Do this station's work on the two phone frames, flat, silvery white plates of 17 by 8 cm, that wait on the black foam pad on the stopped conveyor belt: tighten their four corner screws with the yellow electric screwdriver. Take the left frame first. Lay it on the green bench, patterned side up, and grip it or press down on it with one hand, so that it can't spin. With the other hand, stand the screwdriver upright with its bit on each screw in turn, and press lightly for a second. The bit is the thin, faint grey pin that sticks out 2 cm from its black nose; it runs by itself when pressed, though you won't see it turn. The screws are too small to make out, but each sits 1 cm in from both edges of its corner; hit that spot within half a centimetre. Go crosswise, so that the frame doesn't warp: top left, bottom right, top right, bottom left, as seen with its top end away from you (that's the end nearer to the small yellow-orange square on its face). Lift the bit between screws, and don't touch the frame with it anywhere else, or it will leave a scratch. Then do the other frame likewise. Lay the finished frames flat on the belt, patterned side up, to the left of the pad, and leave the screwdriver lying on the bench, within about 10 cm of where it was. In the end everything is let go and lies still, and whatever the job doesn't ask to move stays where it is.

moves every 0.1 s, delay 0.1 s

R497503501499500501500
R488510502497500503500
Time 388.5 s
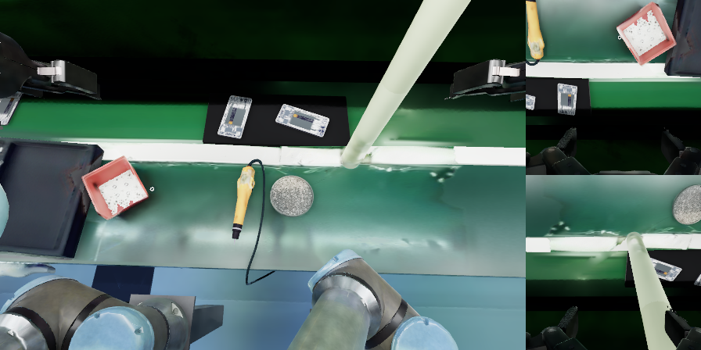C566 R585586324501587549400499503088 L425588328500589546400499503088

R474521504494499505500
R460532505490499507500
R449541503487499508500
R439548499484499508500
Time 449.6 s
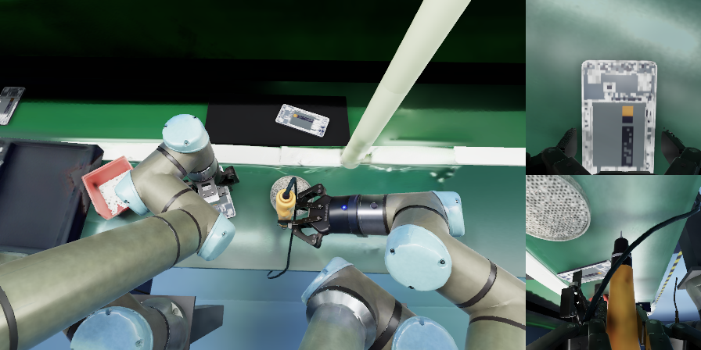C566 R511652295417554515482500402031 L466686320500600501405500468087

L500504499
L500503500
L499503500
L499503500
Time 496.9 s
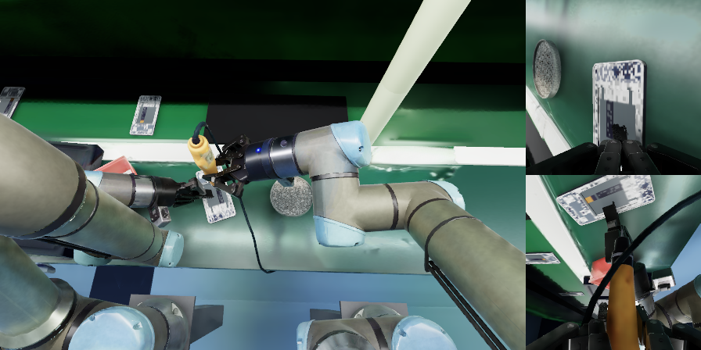C566 R470636315415552510489500401031 L464685320567570523433571478000

hold
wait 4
R494514494500497500490
R481544478500491500490
R471570459500486501490
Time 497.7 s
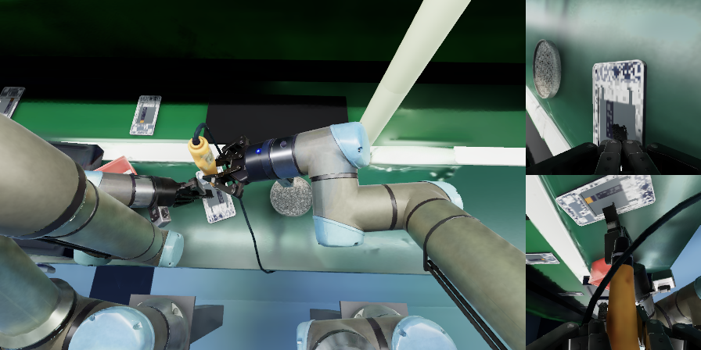C566 R469639314415551508491501400031 L464685320567570523433571478000

R474565457499486501490
R487534474499492501490
R496509493
hold
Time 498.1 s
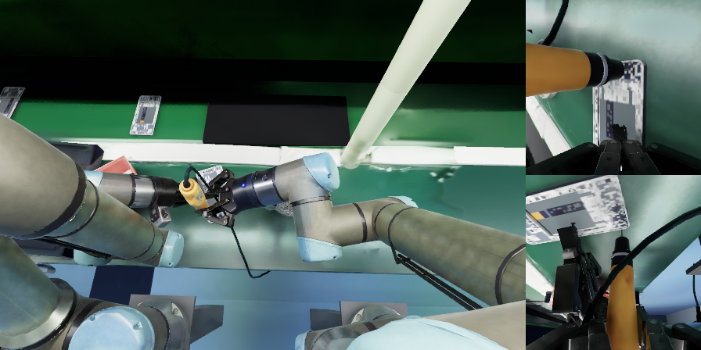C566 R462657302414550496505500400031 L464685320567570523433571478000

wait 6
R500501500
R500502500
R500503500
R500503500
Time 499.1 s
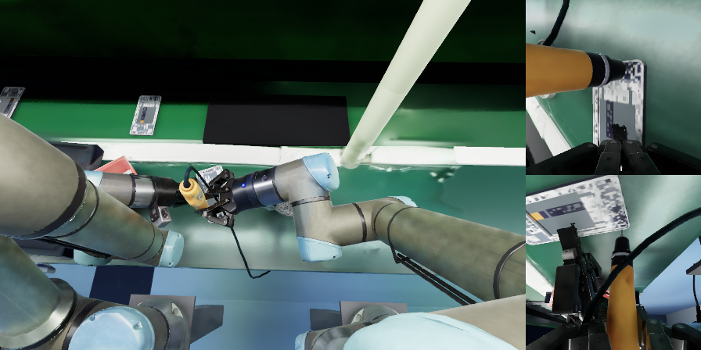C566 R462657302414550496505500400031 L464685320567570523433571478000

R500503499
R500502499
R500502499
R500502499
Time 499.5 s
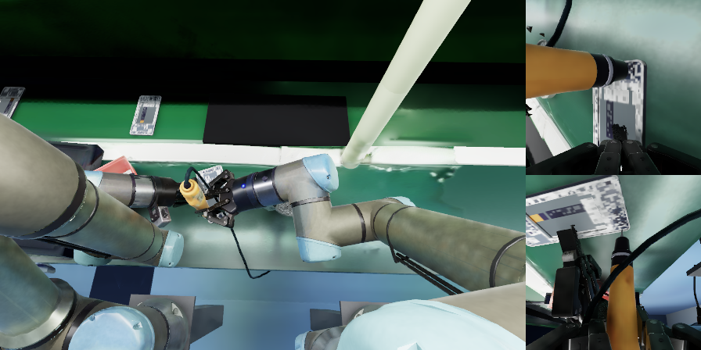C566 R462658302414550496505500400031 L464685320567570523433571478000

R500502499
R500502499
hold
R500502500
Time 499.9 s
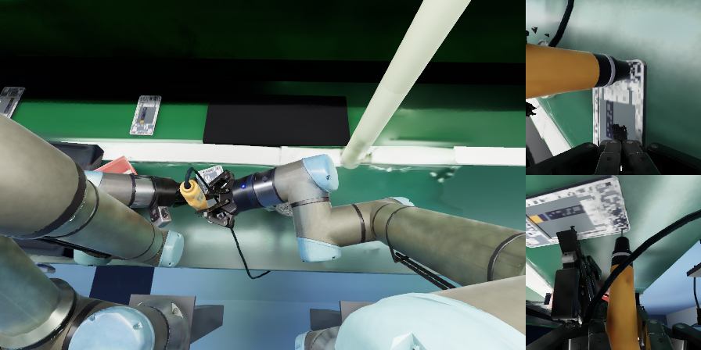C566 R462659302414550496505500400031 L464685320567570523433571478000

R500502499
R500503499
R500500500
hold
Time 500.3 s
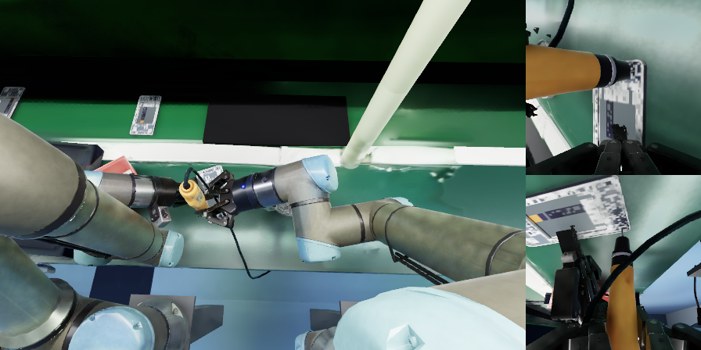C566 R461659302413550496505500400031 L464685320567570523433571478000

R500499500
hold
R500500500
R500501500
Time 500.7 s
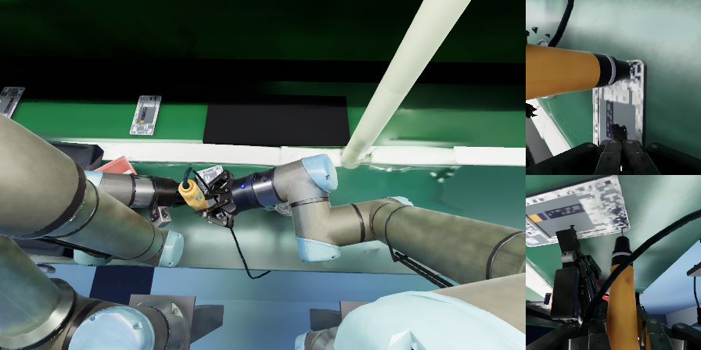C566 R461659302414550496505500400031 L464685320567570523433571478000

hold
hold
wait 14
R500491500
R500482500
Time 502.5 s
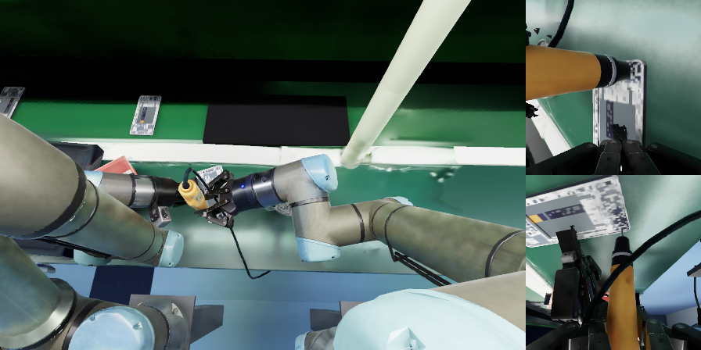C566 R461659302414550496505500400031 L464685320567570523433571478000

R510475507
R520476513
R527476519
R526476518
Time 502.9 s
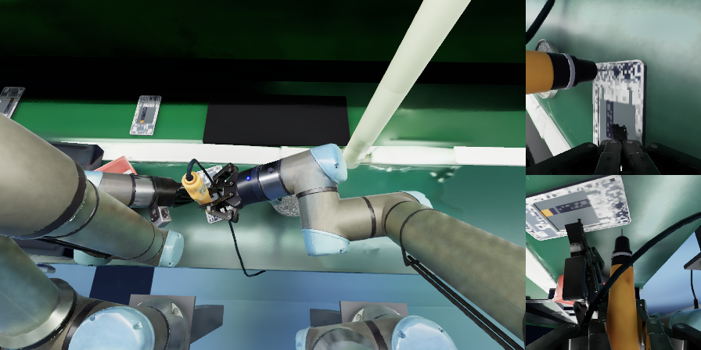C566 R466652304414551495505499400031 L464685320567570523433571478000

R516484513
R507491506
R500498501
R500498501
